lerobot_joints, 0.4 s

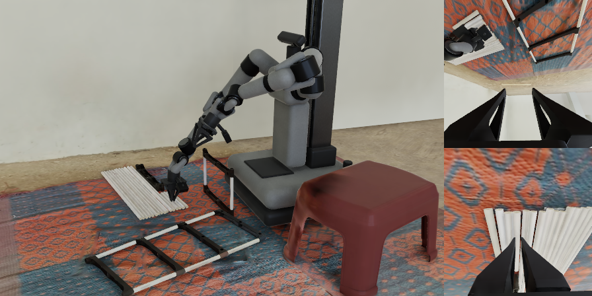R joints -33 24 -59 -66 -32 20 -53, 482 -144 36, 10 2 -100, 98 20 10, 10. L joints -87 54 -91 -120 -63 -14 -44, 436 75 369, 60 -10 -79, 17 99 0, 48. Camera 915 1701 966, -32 -88 -34, -94 34 0
{"right_j1.pos": -33.4, "right_j2.pos": 23.7, "right_j3.pos": -58.8, "right_j4.pos": -66.4, "right_j5.pos": -32.5, "right_j6.pos": 20.4, "right_j7.pos": -52.5, "right_grip.pos": 11, "left_j1.pos": -87.1, "left_j2.pos": 54.4, "left_j3.pos": -91.0, "left_j4.pos": -119.6, "left_j5.pos": -62.6, "left_j6.pos": -13.9, "left_j7.pos": -44.3, "left_grip.pos": 53}

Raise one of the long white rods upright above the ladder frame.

{"right_j1.pos": -33.1, "right_j2.pos": 22.6, "right_j3.pos": -58.2, "right_j4.pos": -64.8, "right_j5.pos": -33.2, "right_j6.pos": 19.7, "right_j7.pos": -52.2, "right_grip.pos": 13, "left_j1.pos": -87.1, "left_j2.pos": 54.1, "left_j3.pos": -90.8, "left_j4.pos": -119.6, "left_j5.pos": -62.8, "left_j6.pos": -13.8, "left_j7.pos": -44.0, "left_grip.pos": 53}
